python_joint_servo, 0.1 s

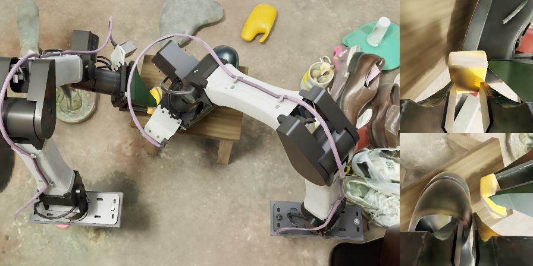R joints 52 108 77 -41 -18 -99, 247 67 359, -7 42 -90, 45 82 35, 13. L joints -1 106 47 -23 62 -9, 253 123 339, 5 -88 -47, 3 -47 88, 30. Camera -115 -15 1292, 30 2 -95, 5 -100 0
right.servo_j([0.905, 1.891, 1.347, -0.713, -0.320, -1.734])
right.gripper.move(0.013)
left.servo_j([-0.022, 1.848, 0.817, -0.399, 1.077, -0.160])
left.gripper.move(0.030)

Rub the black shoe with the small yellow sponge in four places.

right.servo_j([0.914, 1.875, 1.304, -0.727, -0.372, -1.823])
right.gripper.move(0.000)
left.servo_j([-0.030, 1.774, 0.754, -0.412, 1.060, -0.159])
left.gripper.move(0.018)
